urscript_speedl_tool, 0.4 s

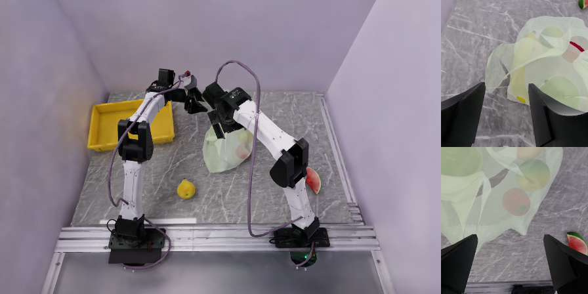R 60 758 542, 10 89 45, 92 -26 29, 82. L -61 795 711, 98 20 6, 7 -4 -100, 55. Camera 952, 1 85 52, 100 -1 0

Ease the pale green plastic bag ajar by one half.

speedl(in_tool([0.000, 0.000, 0.000, 0.00, 0.00, 0.00]), a=5) # right
rq_move(13) # right
speedl(in_tool([-0.002, 0.011, 0.044, -0.03, 0.00, 0.00]), a=5) # left
rq_move(146) # left
